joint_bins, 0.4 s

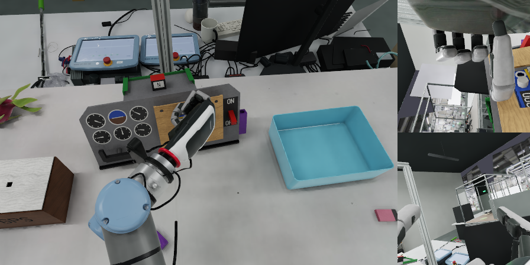R joints 86 -90 91 -190 -85 7, 729 -806 451, 70 59 40, 71 -65 -27, 102, tips 0 36 238, -2 162 228, -24 81 150, -42 83 144, -64 89 139. L joints -23 -144 -93 24 57 203, 662 -51 224, 93 16 -34, 17 -99 0, 27, tips 6 91 230, 2 140 223, 18 91 151, 38 92 152, 53 88 140. Camera 216 -44 794, 53 -4 -85, -6 -100 1

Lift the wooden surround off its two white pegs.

128 128 128 128 128 128 255 128 128 128 128 128 128 128 128 128 128 128 128 128 128 128 128 127 127 130 128 128 0 128 128 128 128 128 128 128 128 128 128 128 128 128 128 128
